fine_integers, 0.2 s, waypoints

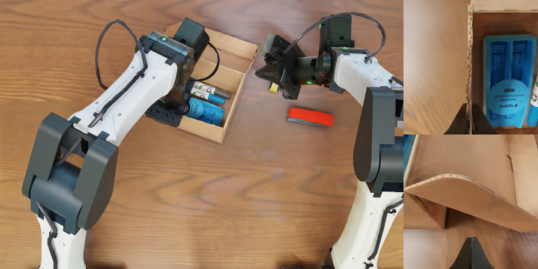R 453 -143 61, 26 73 -63, 94 -35 -2, 0. L 352 57 89, 3 2 -100, 93 -37 2, 4. Camera 22 23 914, 32 -3 -95, -3 -100 3
45254,-14344,6127,-20205,-13921,-9522,0,35223,5666,8859,26036,17567,472,377

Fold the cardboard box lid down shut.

45687,-12430,5375,-20152,-13937,-9478,0,35015,5612,9446,25771,17527,334,0
